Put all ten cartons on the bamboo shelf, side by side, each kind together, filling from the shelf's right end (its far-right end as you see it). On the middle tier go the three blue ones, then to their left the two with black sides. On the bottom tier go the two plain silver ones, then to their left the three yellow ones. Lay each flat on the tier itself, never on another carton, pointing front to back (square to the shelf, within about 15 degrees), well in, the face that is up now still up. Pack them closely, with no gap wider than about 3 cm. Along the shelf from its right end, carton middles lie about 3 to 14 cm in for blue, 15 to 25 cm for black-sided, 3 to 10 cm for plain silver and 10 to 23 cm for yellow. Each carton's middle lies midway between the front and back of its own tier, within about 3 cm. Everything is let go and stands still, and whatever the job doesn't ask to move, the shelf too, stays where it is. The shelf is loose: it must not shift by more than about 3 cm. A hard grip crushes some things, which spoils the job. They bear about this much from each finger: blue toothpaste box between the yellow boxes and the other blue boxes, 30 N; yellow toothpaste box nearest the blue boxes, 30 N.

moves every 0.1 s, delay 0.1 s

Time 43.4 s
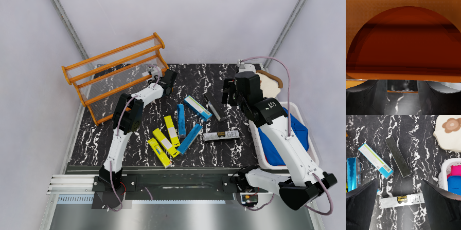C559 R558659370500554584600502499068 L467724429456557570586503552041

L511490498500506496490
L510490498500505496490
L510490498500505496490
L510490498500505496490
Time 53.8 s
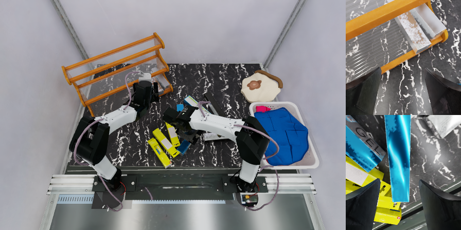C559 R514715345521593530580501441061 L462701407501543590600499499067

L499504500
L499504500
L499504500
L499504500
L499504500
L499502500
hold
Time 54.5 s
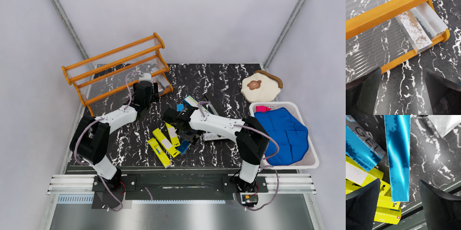C559 R514715345521593530580501441061 L462702407500543590600499500067

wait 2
R499513502501500501500
R499526503
R499537502
R501544501
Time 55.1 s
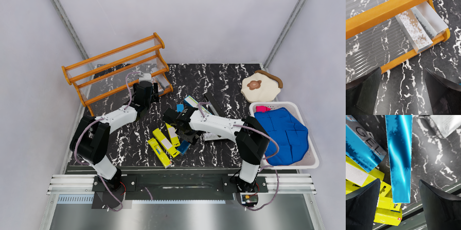C559 R514717345520593530580502441061 L462702407500543590600499500067

R501541501
R501537502
R501529501500500499500
R502524501
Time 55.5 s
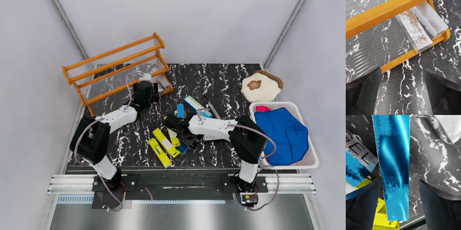C559 R515726344521593530580501441061 L462702407500543590600499500067

R503519500
R504515499
R502509500500500499491
R499505502500500500491
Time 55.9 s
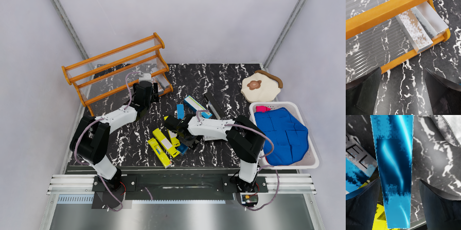C559 R515729345520593530580502441060 L462702407500543590600499500067

R500505502500500499482
R500505502500500499482
R503492500500500498482
R506479497500500497482
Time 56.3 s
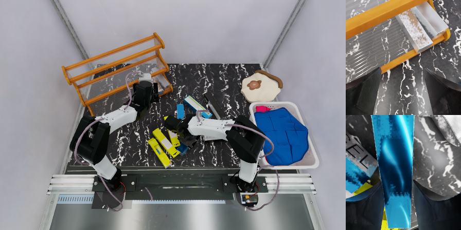C559 R515729345520593531580502441039 L462702407500543590600499500067

R505467496500500497482
R504457495501500498491
R501455498502496500491
R499456501503493502491
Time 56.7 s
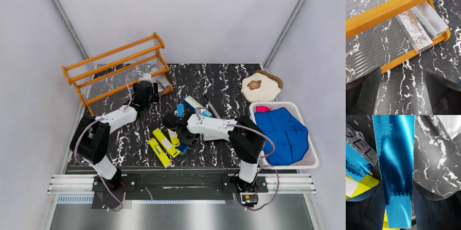C559 R514722344522593530581500441037 L462702407500543590600499500067

R506481506504487502490
R512504510504481501490
R516518509503478500490
R516521508502477500490
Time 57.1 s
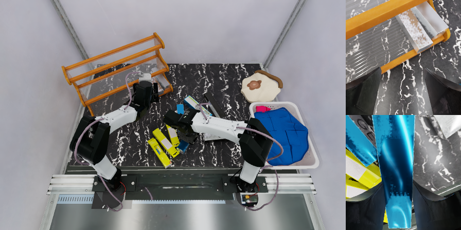C559 R515717343516593533587502450037 L462702407500543590600499500067

R510514511503478502490
R506508512505479504490
R503512512505485504490
R501521510504491503490
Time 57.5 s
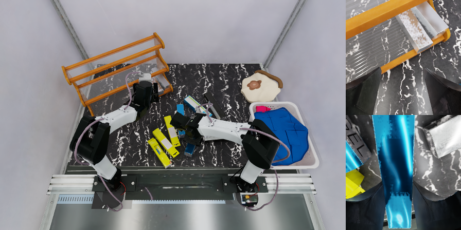C559 R520723343512593534594500467037 L462702407500543590600499500067

R501524508503495502490
R503524505501497501490
R503519504500498500490
R504516502499499499490
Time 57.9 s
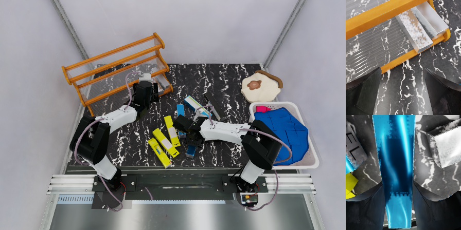C559 R521728343509593535596502472037 L462702407500543590600499500067

R501509504
R500504505501500500490
R500504505
R500504505
R500504505
R500504505
R500504505
R500503505
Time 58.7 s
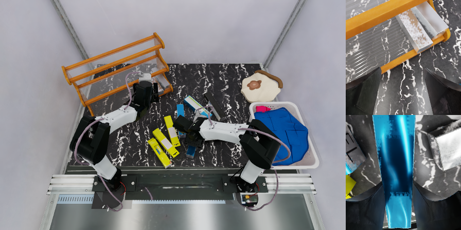C559 R521729343509593535596501472037 L462702407500543590600499500067

R500503504
R500503504
R500503504
R500503504
R500503504
R500503503
R500503503
R500503503
R500503503
R500503503
R500503503501500500514
R500503503501500500514
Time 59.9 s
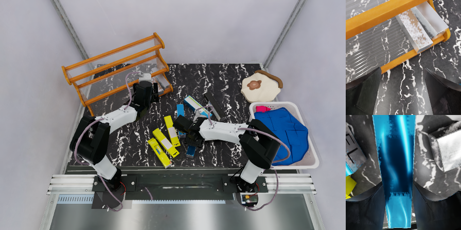C559 R521729344509593535596501472037 L462702407500543590600499500067

R500502503501500500512
hold
R503498498
R504498497
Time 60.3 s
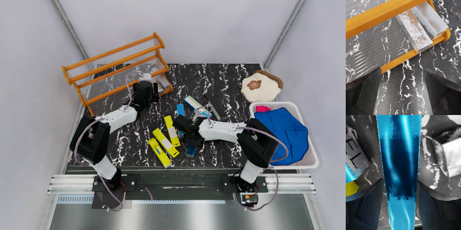C559 R520730345508593536596503472049 L462702407500543590600499500067

R504498497
R507488493499500497500 L491501494500502500500
R509479489499500497500 L482501488500505500500
R509470488499500497500 L461501476500505500500
R507463487 L447494469502506499500
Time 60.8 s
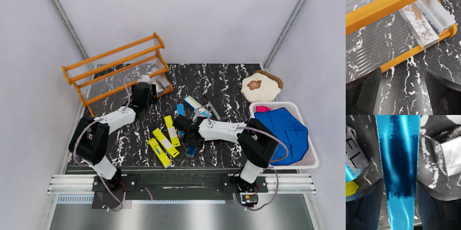C559 R521729345509593535596501472049 L457705404499546589600501500067

R502455490503498498500 L445488468504506498500
R498452490506496498500 L449487471505506498500
R480455487515486499500 L465492479503505498500
R466460484523477499500 L477498484501505499500
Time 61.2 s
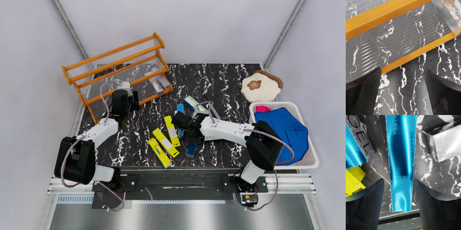C559 R519720344508592537597502475049 L435703394496545589600501504067

R458470475529470499500 L493498492501505499500
R453476473532466500500 L502499497501504499500
R451478473534466504500 L507499499501504499500
R452479473534466507500 L508499499501504499500
